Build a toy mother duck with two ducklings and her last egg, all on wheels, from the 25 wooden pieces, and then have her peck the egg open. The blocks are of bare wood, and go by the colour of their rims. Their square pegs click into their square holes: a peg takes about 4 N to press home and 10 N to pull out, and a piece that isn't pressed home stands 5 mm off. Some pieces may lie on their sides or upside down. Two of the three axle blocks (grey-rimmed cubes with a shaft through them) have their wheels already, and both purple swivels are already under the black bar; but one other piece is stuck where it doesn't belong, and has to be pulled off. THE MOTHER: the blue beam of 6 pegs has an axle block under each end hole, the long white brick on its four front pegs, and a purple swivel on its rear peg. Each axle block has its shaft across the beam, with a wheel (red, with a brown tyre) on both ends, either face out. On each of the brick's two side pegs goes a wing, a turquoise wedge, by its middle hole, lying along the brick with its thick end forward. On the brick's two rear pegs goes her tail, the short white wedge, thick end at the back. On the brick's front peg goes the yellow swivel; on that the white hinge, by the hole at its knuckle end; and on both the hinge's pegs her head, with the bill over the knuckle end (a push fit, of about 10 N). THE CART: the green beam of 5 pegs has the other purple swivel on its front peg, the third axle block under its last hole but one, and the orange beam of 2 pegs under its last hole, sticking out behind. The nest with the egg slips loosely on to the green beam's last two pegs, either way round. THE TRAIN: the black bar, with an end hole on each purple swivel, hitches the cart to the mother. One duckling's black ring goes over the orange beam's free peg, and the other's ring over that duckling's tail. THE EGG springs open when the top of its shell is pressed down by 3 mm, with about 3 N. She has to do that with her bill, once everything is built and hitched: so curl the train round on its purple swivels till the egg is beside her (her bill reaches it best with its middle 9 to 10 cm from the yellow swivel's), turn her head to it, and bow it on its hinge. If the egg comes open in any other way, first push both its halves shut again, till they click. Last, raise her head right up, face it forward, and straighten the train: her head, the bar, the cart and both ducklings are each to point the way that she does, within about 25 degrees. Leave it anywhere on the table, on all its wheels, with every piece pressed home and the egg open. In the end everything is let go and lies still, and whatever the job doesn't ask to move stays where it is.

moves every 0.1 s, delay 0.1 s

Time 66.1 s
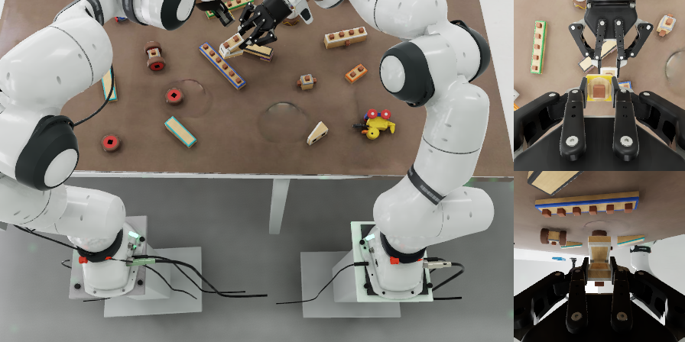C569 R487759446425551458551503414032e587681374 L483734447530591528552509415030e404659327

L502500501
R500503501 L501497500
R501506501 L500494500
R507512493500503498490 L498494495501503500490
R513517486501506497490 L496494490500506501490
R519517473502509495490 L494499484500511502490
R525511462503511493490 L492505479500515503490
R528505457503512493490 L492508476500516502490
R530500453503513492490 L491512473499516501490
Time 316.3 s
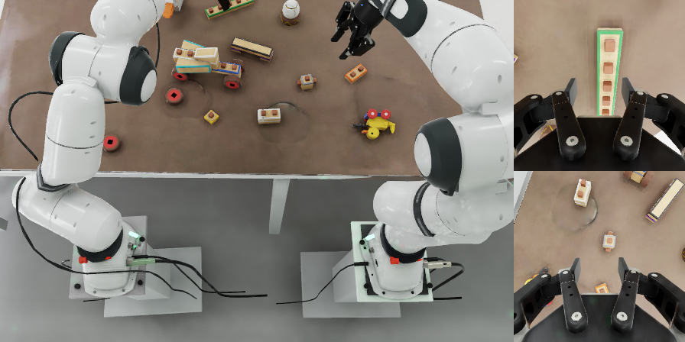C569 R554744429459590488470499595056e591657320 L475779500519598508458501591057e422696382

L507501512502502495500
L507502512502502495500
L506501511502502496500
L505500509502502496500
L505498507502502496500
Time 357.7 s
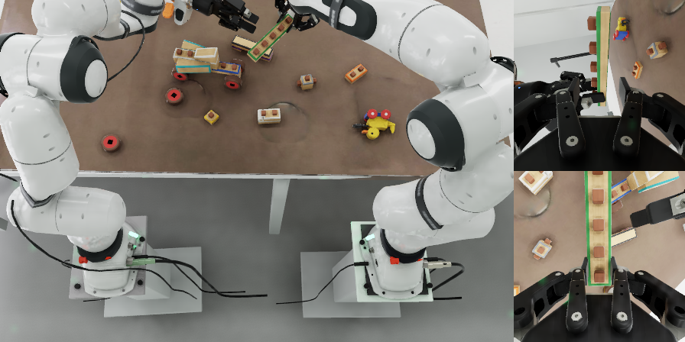C569 R520743448467594507429471564032e589659334 L502740446589521459487597521051e404677370

L495500498501503503500
L496500498501503503500
L497500498501503503500
L497500499501502502500
hold
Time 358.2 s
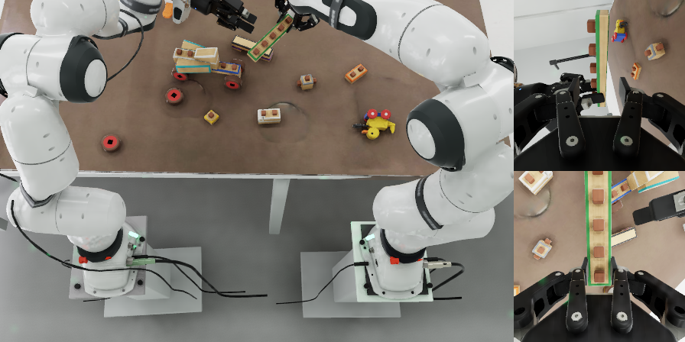C569 R520743448467594507429471564032e589659334 L500739445588522458486596523051e404677370

hold
hold
hold
hold
hold
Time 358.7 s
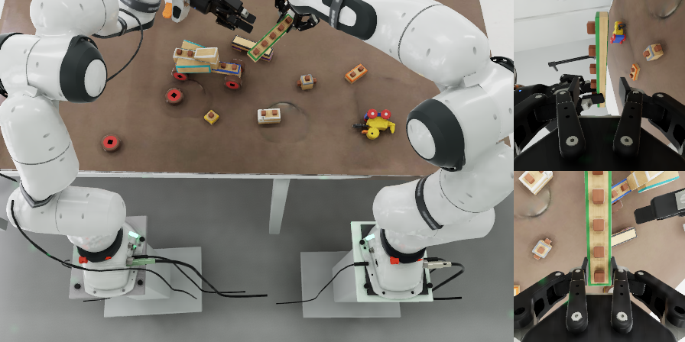C569 R520743448467594507429471564032e589659334 L500739445587523458486596523051e404677370

R504503499499500500490
R509506498498501499490
R522514495497502498490
R532520492495503498490
R529519492496502498490
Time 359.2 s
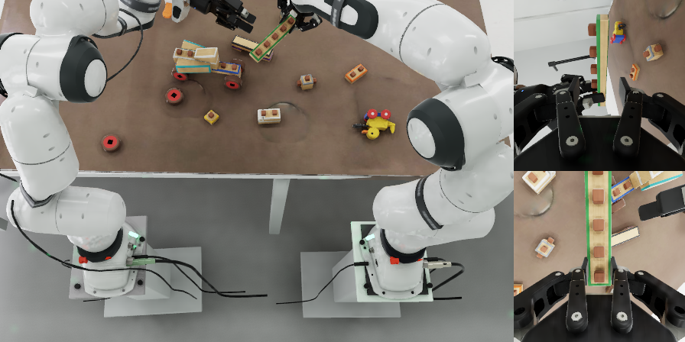C569 R522744448468595506430472565032e589659334 L500739445587523458485596523051e404677370

R534522490496503497490
R537522487496504497490
R540524485495504497490
R545525484495504496490
R547524482495505496490
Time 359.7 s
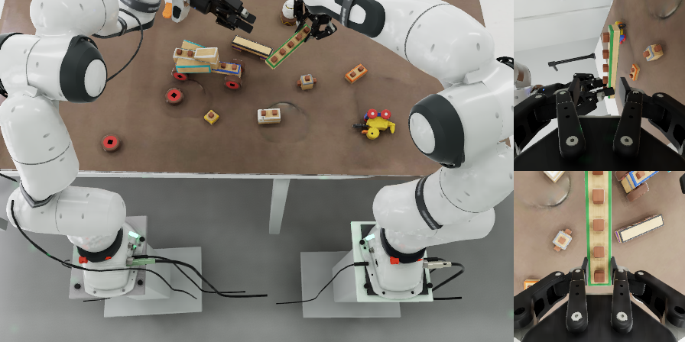C569 R534752446471596500431479569032e590659335 L500739445587523458485596523051e404677370

R547523482495505496490
R547522481495505496490
R548522480495504495490
R547522480496504495490
R548523480496504495490
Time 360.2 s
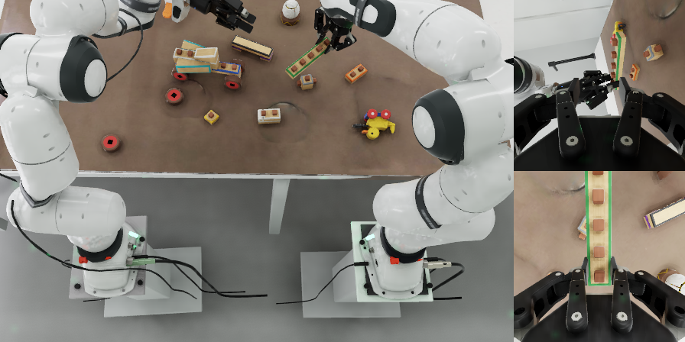C569 R549762443473596494434486574032e592659335 L500739445587523458485596523051e404677370

R549524480496504494490
R548522481496503494490
R543522482496503494490
R536521484497502494490
R529520486498502494490
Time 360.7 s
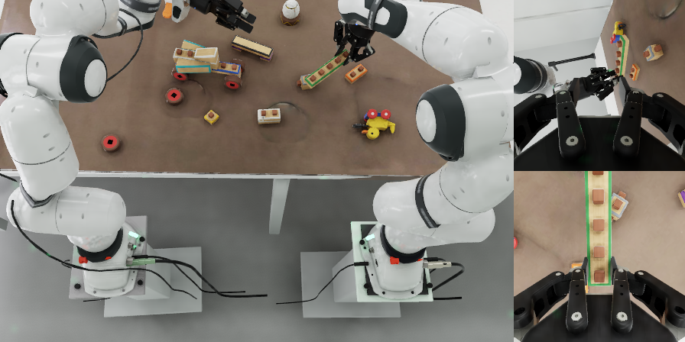C569 R563770439475596489438493578032e594659336 L500739445587523458485596523051e404677370

R523518489498501495490
R518518492499500496490
R514517495500500496490
R512517497501500497490
R511518499501500497490
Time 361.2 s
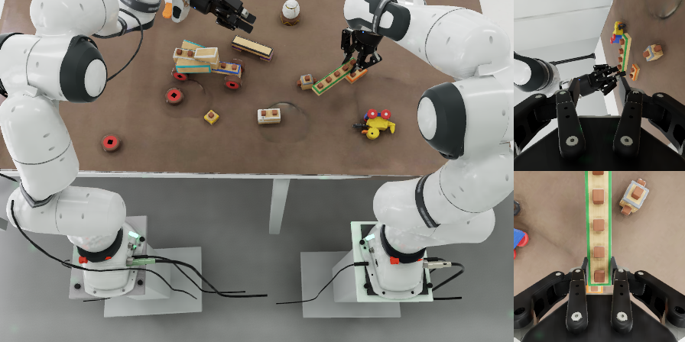C569 R568775436477596486438497579032e595659336 L500740445587523458485596523051e404677370

R511517499501500497490
R510517499501500497490
R509516500502500497490
R509513500502500497490
R509511500502500497490
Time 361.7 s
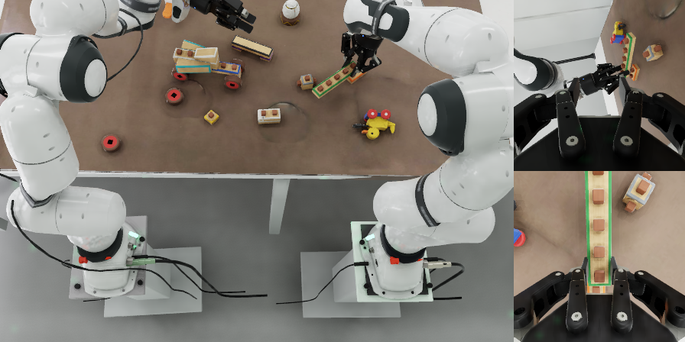C569 R569778435477596486439497579032e595659338 L500740445587523458485596523051e404677370

R508508499502499497490
R508507499502499497490
R508507499501499497490
R508507499501500497490
R507506499
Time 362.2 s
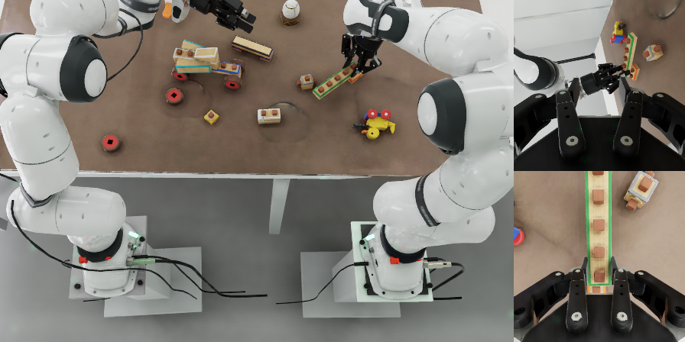C569 R569779435478597486438497579032e595659338 L500740445587523458485596523051e404677370

R504504500
R501502500
hold
hold
hold
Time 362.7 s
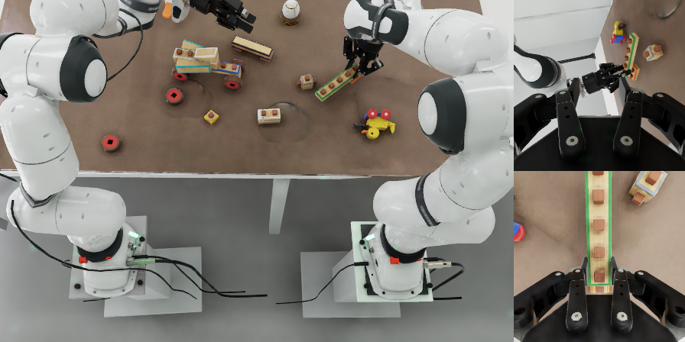C569 R571781435480597487438498579032e595659338 L500740445587523458485596523051e404677370

hold
hold
hold
R500501500
R499502500500500501490
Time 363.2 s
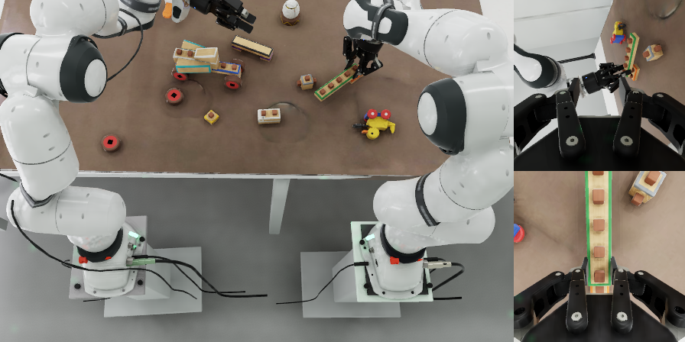C569 R571781435480597487439498579032e595659338 L500740445587523458485596523051e404677370

R499502500
R499503500
R499503500
R499503500
R499502499
R499502499
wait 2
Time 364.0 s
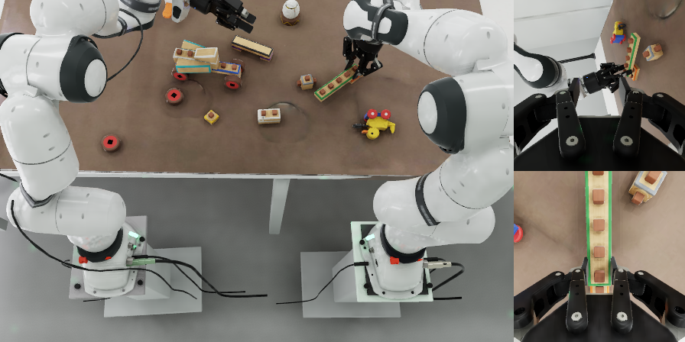C569 R571781435480597487439498579032e595660339 L500740445587523458485596523051e404677370

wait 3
R499500500
hold
R499501500
hold
hold
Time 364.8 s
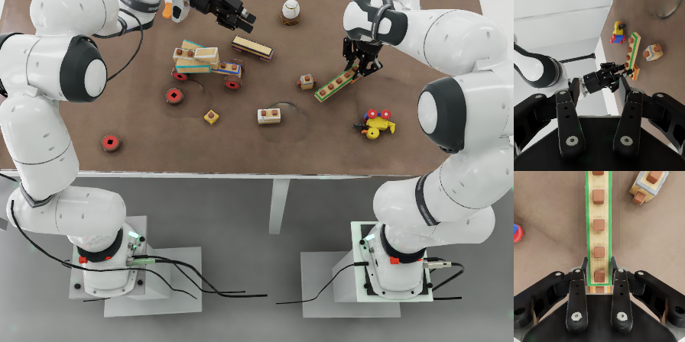C569 R571782435480597487439498579032e595660339 L500740445587523458485596523051e404677370

hold
R500501500
R500501500
R500502500
hold
R500502500
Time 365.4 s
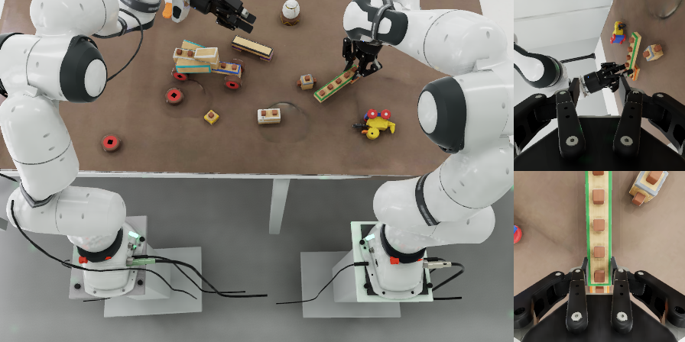C569 R571782435479597487439497579032e595660339 L500740445587523458485596523051e404677370

hold
R500502500
R500503500
R500503500
R500505500
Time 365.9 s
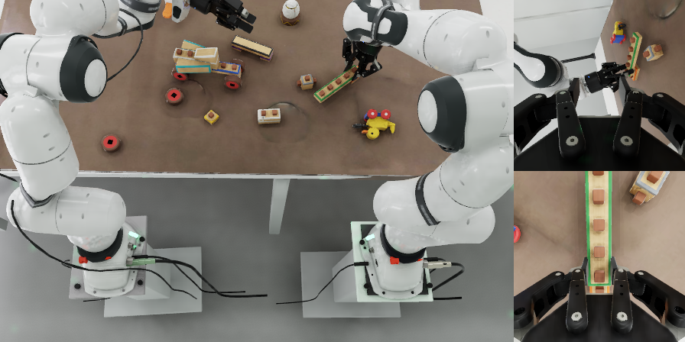C569 R571783435479597487439497579032e596660339 L500740445587523458485596523051e404677370

R500506499
R500507498499500500490
R500509498
R500511497
R501513496498499500490
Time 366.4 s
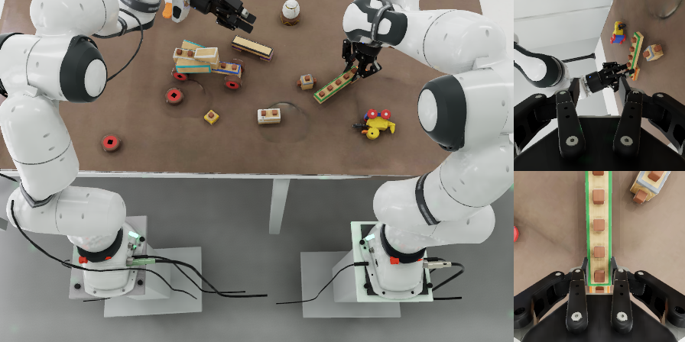C569 R571784435479597487439497579032e596660340 L500740445587523458485596523051e404677370

R501514496
R501514495
R501513496
R501513496
R501513496
R501513496
R501513496
R501513496
R501513496
R501513496
R500506498
R500498500500500500490
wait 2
R500494500
R500490500
R500479500
R500469500
R499459499500503500490
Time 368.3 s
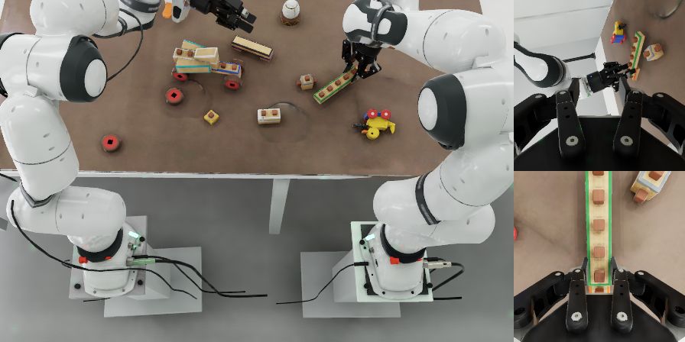C569 R570784435478597487439497579032e596660340 L500740445588523458486596523051e404677370

R498454497499505500490
R496459494499512499490
R493467492499517499490
R490477490498523499490
R487485488498525499490
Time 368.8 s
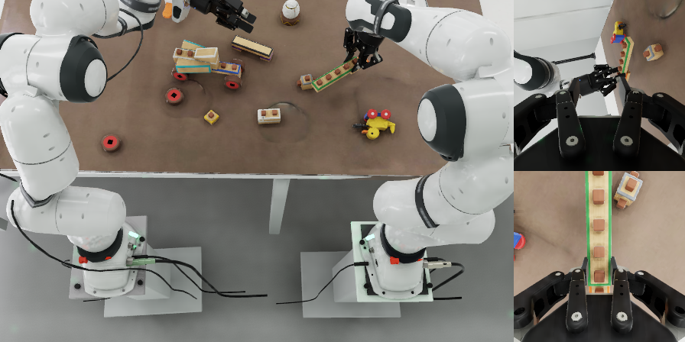C569 R569773437476597490447495585032e594659334 L500740445588523458486596523051e404677370

R486490486498527498490
R485492486499528498490
R485493487500529498490
R486492487500529498490
R486491487501529498490
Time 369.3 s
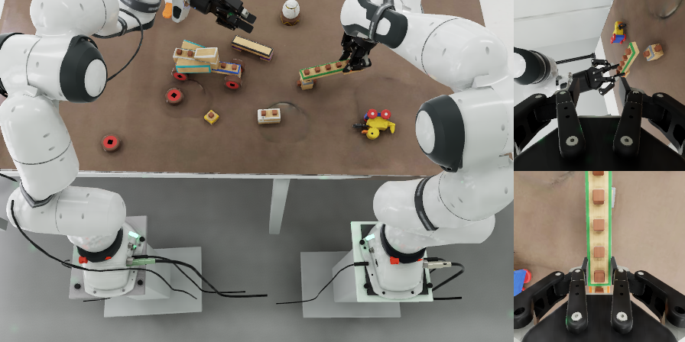C569 R563772435473596496477498597032e593658330 L500740445588523458486596523051e404677370

R487491487501529498490
R486491488501529498490
R486491487500528498490
R486491488500528499490
R486491488501528499490
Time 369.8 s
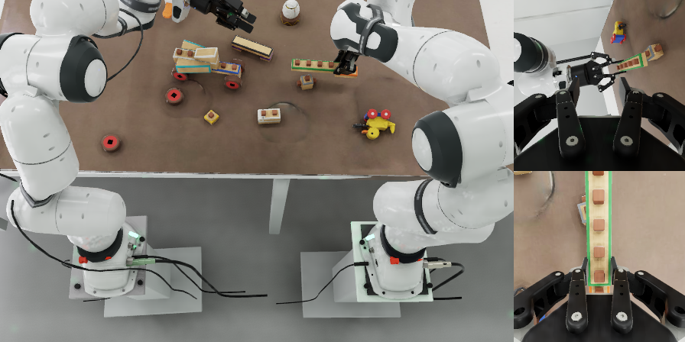C569 R558772434474596504512499599032e590657324 L500740445588523458486596523051e404677370

R487491489501529499490
R487491489501529499490
R487490488501529499490
R487490489501529499490
R487490489501529499490
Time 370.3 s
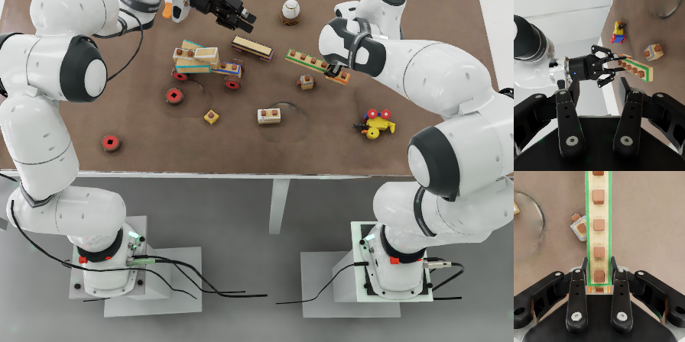C569 R553772432477597512545500589032e588657319 L500740445588523458486596523051e404677370

R488490489501529498490
R490491490501528498490
R492491491501528497490
R494491492502528497490
R495491493502529496490
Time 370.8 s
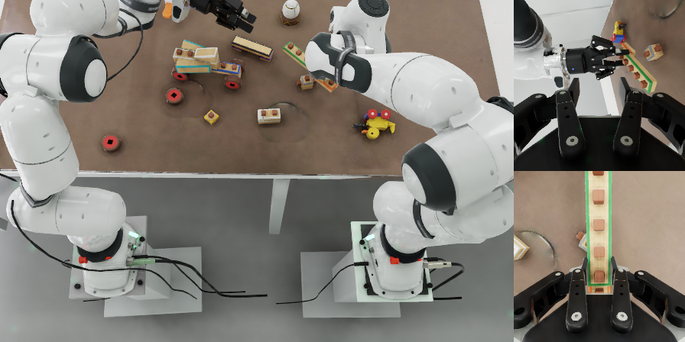C569 R545771429480596518573502569032e584658315 L500740445588523458486596523051e404677370

R496491494502529495490
R496491494502528495490
R496491495502528495490
R496491496502528495490
R497495497502525495490
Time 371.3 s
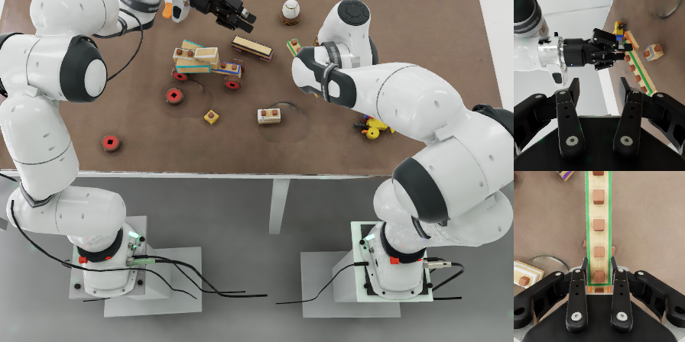C569 R540771427487597521592503540032e580659311 L500740445588523458486596523051e404677370

R498498498503521495490
R500496500503514496490
R503498503503509496490
R505498504503506496490
R505500504503504496490
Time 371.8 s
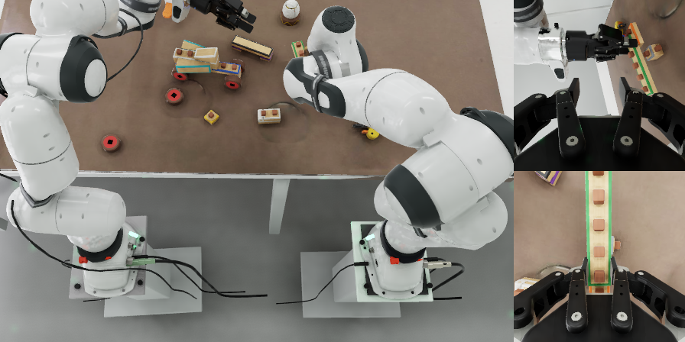C569 R538774425493597522598503521032e577660310 L500740445588523458486596523051e404677370

R504503503503503496490
R503503502503503496490
R502504502502502497490
R501505503502502497490
R501503504502501498490
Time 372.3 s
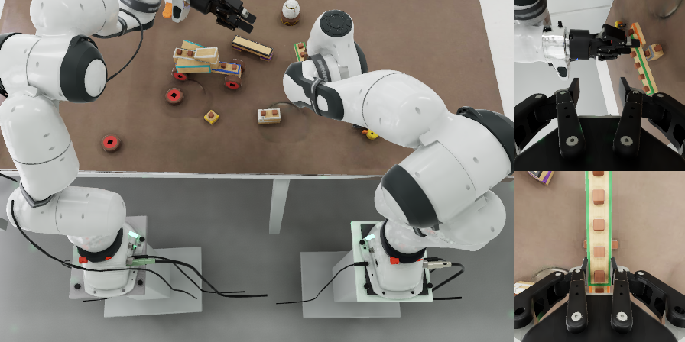C569 R539776425495597524598501518032e576660311 L500740445588523458486596523051e404677370

R500501504502501498490
R500499504
R500498504
R499498504
R499498504
